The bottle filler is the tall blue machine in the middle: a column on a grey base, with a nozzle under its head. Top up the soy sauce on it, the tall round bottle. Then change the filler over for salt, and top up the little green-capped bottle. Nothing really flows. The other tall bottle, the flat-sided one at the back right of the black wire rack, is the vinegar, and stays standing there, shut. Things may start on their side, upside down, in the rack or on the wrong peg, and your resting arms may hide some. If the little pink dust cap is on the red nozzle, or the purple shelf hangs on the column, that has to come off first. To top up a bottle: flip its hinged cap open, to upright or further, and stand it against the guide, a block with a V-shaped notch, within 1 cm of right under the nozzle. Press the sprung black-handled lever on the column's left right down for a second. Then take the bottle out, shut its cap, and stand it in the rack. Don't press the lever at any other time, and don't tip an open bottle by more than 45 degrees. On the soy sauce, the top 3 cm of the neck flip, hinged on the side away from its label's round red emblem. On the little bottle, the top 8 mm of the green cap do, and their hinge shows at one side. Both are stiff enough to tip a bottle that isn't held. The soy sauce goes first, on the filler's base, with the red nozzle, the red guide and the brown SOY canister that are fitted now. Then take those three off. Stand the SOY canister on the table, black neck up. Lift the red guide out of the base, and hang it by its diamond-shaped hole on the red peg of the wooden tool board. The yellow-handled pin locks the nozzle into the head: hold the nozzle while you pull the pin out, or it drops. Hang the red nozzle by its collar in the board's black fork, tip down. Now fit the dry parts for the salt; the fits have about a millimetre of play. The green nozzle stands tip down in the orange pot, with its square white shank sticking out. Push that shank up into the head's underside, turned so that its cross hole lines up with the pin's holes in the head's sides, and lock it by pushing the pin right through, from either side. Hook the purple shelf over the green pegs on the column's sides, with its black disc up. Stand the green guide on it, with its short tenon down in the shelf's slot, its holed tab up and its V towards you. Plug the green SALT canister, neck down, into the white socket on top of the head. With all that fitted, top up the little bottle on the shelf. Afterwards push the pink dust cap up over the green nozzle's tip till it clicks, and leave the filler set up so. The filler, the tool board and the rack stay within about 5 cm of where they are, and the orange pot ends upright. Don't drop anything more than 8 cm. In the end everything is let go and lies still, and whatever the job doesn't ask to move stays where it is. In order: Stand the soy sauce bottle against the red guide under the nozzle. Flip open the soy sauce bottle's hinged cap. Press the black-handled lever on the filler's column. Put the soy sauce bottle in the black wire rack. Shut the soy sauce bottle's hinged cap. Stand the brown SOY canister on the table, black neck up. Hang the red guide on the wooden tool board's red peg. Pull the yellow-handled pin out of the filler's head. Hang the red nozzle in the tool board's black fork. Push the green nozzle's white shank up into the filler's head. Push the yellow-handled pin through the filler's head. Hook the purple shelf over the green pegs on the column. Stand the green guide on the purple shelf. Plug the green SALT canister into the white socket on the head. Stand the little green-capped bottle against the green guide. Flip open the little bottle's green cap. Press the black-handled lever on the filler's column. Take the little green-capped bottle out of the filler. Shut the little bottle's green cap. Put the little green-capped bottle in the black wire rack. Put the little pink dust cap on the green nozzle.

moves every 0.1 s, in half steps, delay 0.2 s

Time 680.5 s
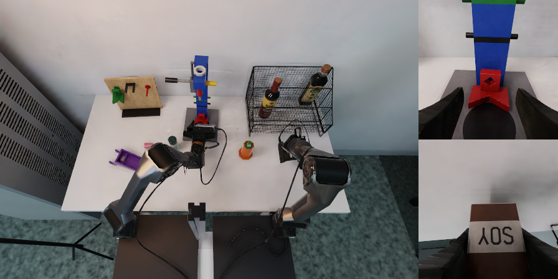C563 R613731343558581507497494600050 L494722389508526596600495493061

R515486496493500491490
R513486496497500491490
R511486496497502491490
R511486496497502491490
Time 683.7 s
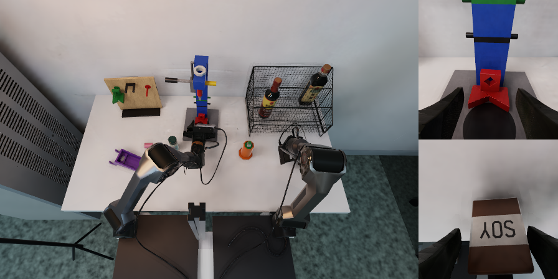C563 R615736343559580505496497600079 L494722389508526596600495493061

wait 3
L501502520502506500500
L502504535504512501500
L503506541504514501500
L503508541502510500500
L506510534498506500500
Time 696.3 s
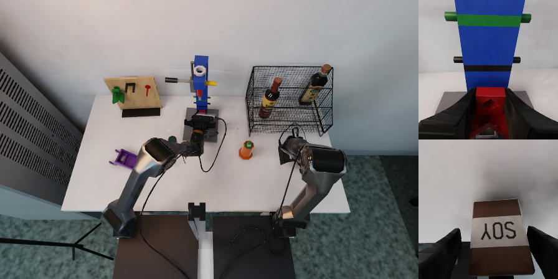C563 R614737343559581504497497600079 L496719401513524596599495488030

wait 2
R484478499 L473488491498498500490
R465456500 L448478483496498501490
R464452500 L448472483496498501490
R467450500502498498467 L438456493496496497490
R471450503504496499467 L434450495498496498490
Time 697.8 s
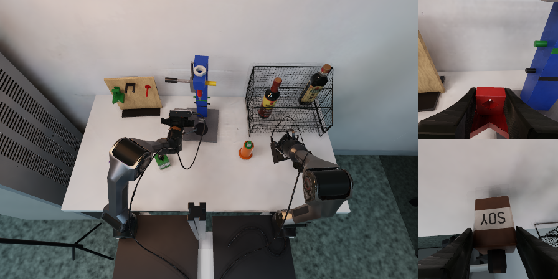C563 R601723343553583518486487598051 L467708396505533594600497496030

R469464527524472504500 L424454493498494498490
R477470524518478501500 L442460496
R473468528520478503500 L442460496500496498490
R466466531524474504500 L438460493500496498490
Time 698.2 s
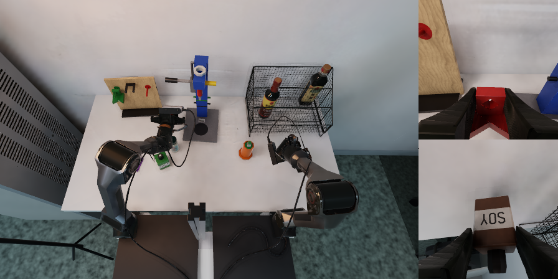C563 R596720345548582530476479595051 L457703396502535594600496500030

R464464532525472506500 L436458493500494500490
R452458540529468507500 L428456492500492500490
R445452545533464510500 L426454491500494500490
R435446550536460512500 L433458490500496500490
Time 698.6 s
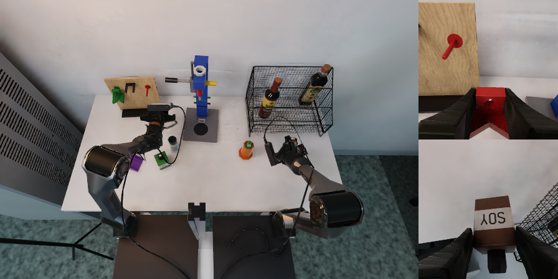C563 R590716349539580546465466587051 L446698394498536593600495504030

R430442551538460515500 L443464490500496500490
R426438550538458515500 L466474496
R422436549538458517500 L481480503500500500490
R420432549535460518500 L492486511
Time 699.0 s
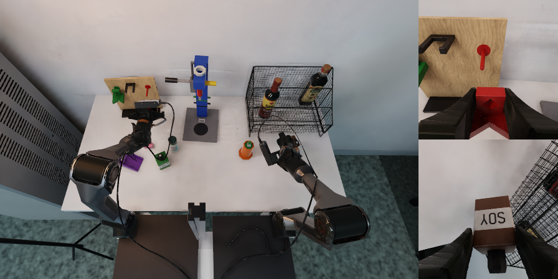C563 R579710356521572566451449571051 L437694393496538592600496506030

R419430547535460520500 L495484519
R441442536528472515500 L497480520
R441438536528472515500 L497484516
R439432536527470517500 L498490510
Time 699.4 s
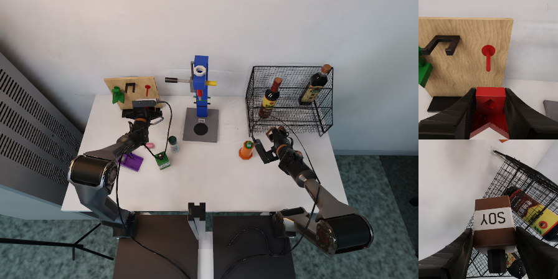C563 R568704361502565576446437555051 L437693394496538592600496506030

R446434533526474517500 L499492508
R439426534527472519500 L499492508
R435416537529470521500 L499494506
R441422534525474519500 L499496504
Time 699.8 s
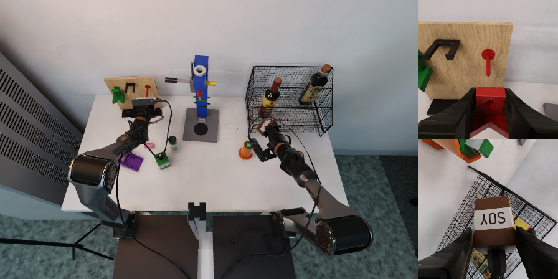C563 R560699364487558581445428543051 L436693395496538593600496506030

R437418534525470519500
R433418535523468522500
R442426530519472522500
R436424529518472523500
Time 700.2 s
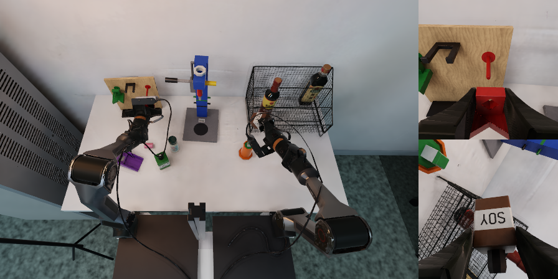C563 R551690368470548583447420527051 L436692396496537593600496506030

R434420529518470525500
R443426525516474523500
R441420524514470527500
R437416524513468529500
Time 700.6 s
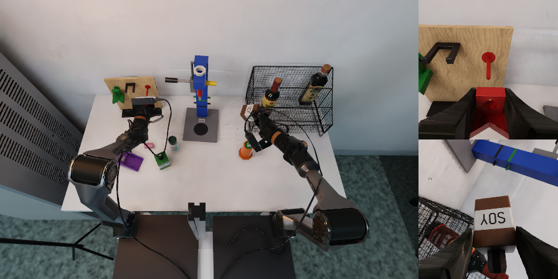C563 R540682372451538579454412514051 L436692396496537593600496506030

R446424521512472524500
R442420518512470526500
R438416520511468528500
R449426515510474526500
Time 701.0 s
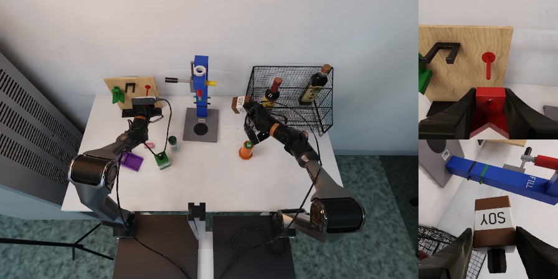C563 R531674375436529571464407505051 L436692396496537593600496506030

R447422515509470528500
R443420514507468530500
R451428512505474527500
R454432508506474525500
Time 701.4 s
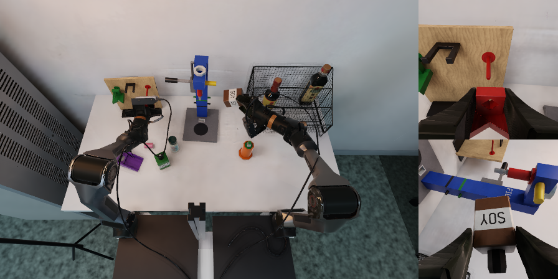C563 R524667377424520562474403500051 L436692396496537593600496506030

R456438509504474525500
R458440507504476525500
R461442503504476523500
R463446502504480521500
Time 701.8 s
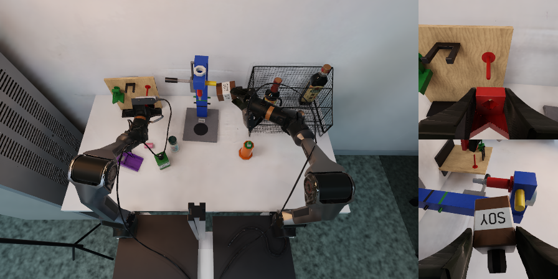C563 R518662379416512553485401498051 L436692396496537593600496506030

R469448503502482521500
R474450499503484519500
R476448498505486519500
R476446496507486517500
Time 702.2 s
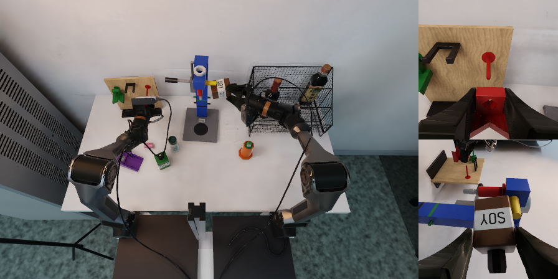C563 R514661381412508546491400500051 L436692396496537593600496506030

R474444496507484519500
R476442496507486519500
R479442494507486519500
R483442491507490516500
